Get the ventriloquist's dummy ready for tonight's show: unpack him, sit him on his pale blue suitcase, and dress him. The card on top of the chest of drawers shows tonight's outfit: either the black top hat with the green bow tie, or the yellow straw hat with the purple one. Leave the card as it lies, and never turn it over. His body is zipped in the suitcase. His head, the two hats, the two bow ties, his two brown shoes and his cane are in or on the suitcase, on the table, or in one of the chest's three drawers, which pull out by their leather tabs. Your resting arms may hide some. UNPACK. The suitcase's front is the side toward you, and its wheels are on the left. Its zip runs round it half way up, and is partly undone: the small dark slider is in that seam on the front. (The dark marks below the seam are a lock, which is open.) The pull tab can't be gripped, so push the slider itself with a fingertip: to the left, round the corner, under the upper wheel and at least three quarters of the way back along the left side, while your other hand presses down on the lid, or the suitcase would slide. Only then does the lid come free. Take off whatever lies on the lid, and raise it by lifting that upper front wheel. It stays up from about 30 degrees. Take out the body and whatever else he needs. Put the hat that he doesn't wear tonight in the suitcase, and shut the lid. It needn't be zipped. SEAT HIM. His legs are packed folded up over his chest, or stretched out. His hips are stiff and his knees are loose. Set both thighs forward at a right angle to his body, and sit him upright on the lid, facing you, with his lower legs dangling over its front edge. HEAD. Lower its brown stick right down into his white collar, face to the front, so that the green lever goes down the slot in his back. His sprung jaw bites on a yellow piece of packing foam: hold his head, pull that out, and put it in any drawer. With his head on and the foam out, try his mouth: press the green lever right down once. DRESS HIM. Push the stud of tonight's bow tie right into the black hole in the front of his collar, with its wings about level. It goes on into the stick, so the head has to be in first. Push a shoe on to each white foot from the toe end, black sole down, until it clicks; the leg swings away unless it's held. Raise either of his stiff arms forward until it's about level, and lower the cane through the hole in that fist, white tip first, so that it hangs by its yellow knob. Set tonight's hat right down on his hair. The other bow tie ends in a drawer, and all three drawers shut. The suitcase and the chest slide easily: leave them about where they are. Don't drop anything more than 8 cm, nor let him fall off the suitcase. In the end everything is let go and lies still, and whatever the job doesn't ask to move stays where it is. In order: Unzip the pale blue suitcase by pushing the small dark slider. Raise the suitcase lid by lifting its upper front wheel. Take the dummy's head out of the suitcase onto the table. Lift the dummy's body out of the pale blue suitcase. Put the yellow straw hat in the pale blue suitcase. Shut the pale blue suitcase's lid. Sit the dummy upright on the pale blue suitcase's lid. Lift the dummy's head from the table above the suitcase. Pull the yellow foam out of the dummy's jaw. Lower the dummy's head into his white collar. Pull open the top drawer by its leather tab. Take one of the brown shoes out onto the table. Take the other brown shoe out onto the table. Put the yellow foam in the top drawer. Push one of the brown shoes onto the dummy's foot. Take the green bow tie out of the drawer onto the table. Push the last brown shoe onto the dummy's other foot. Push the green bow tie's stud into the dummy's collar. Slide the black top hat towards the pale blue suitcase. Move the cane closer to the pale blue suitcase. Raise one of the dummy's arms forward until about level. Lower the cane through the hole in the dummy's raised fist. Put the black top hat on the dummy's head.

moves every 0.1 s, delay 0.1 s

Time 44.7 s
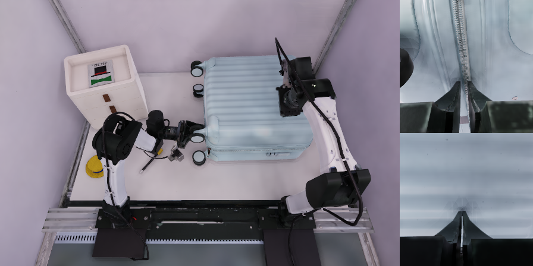C559 R566680377503585552600494504000 L495711382599503486498600507006

R486536483483495506500 L500507493494505501500
R486536483483495506500 L499508491494505501500
R486536483483495506500 L499507490494505501500
R486536483483495506500 L499505491494505501500
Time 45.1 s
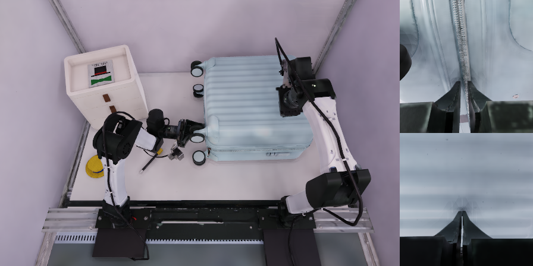C559 R566680377503585552600494504000 L495712383599503486498600506006

R486536483483496506500 L499505491495504501500
R486536483483496506500 L499505492495504501500
R486536483483495506500 L499504494495502501500
R486536483483495506500 L499504496496501501500
